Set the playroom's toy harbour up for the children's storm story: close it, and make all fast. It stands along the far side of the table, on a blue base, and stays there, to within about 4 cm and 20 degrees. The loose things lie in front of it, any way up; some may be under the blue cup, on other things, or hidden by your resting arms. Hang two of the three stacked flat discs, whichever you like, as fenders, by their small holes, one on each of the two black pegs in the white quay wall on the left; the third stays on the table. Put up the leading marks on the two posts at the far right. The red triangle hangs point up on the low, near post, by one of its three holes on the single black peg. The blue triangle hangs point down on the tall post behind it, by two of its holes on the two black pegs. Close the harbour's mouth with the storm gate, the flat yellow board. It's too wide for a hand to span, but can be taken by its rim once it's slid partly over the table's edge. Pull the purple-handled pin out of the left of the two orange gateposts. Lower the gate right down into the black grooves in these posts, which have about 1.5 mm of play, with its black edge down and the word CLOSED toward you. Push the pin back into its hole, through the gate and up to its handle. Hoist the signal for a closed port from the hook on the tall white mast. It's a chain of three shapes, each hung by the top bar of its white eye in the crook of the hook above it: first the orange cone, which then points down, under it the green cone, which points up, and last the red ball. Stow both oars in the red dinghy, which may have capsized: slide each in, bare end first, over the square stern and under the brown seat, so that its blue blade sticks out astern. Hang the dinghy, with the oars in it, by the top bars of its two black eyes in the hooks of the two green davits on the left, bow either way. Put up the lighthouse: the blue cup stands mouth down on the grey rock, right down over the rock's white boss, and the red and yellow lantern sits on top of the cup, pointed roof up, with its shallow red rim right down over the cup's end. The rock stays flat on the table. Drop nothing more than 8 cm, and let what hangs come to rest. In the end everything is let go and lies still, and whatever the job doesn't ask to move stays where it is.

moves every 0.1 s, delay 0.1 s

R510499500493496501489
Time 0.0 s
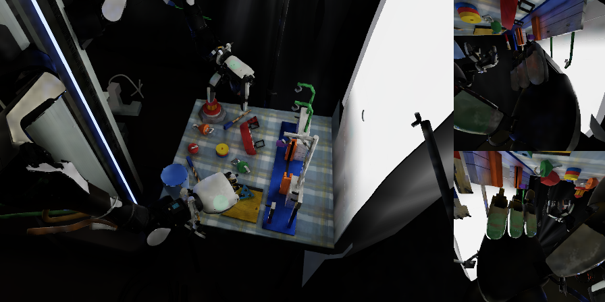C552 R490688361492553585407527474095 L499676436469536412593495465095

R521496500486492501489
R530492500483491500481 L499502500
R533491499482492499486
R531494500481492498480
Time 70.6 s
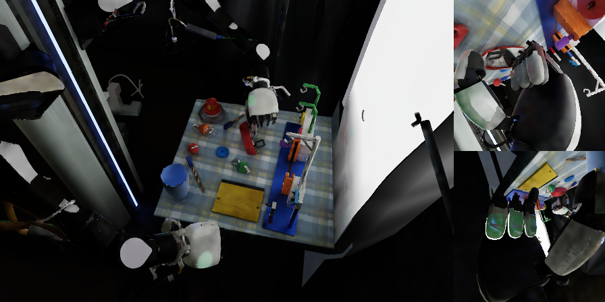C552 R475677328483545588407464501065 L522698430448585489519499402025

L499501500500500500490
L500500500500500500490
L500500500500500500490
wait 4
L500493500500501499490
L500486500500502497490
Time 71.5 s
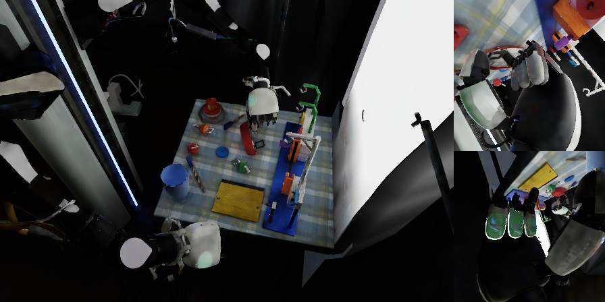C552 R475677328483545588407464501065 L521698430448585489519499402025

L500486500498505491490
L501486501496507487490
L500491503497508486490
L499494503497508485490
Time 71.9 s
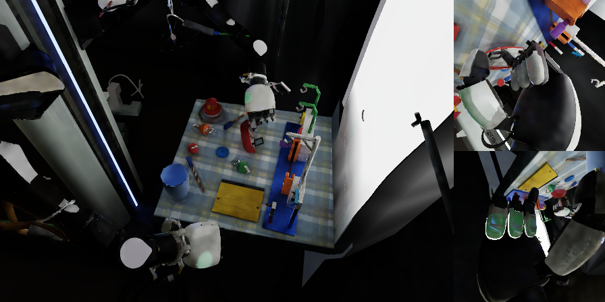C552 R475677328483545588407464501065 L522693430463593492508494400025

L499496502497508485490
L498497502497508485490
L499498501496509485490
L499498501496509485490
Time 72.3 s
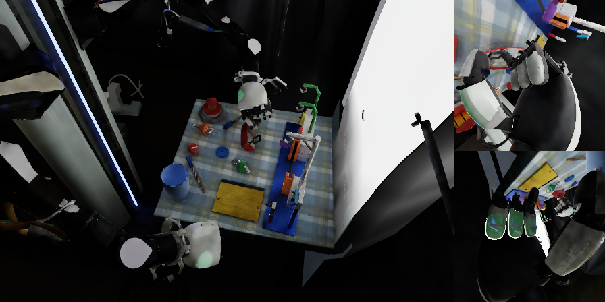C552 R475677328483545588407464501065 L523693430485598491493490401025

L501498500496509485490
L501497499496509486490
L503497498495509486490
L505497497495509486490
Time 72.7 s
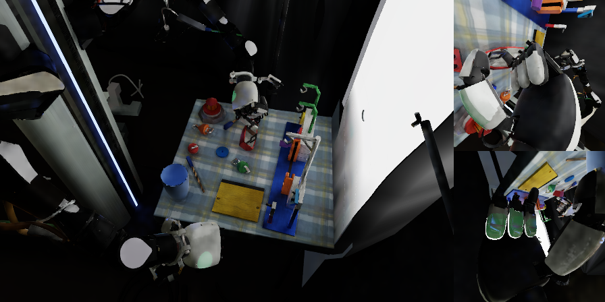C552 R475677328483545588407464501065 L524692429504599487479488403025

L505498496494509486490
L507498495494509486490
L506500493494510487490
L508500492494511486490
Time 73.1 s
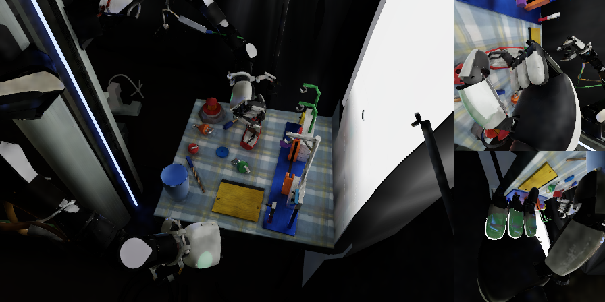C552 R475677328483545588407464501065 L527691428525594477462488408025

L510500490494511486490
L511501488495511486490
L513501486495511486490
L513500484496511487490
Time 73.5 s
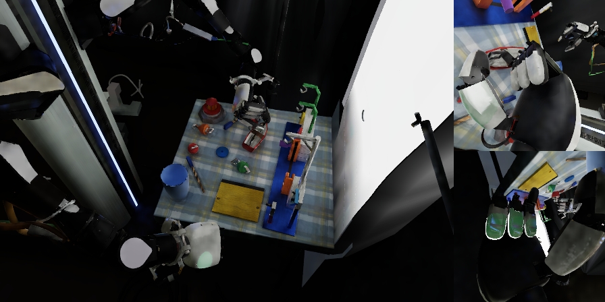C552 R475677328483545588407464501065 L531690425538587468448491415025

L510500488498508492490
L508501489498507493490
L508500489497507493490
L508501491498506494490
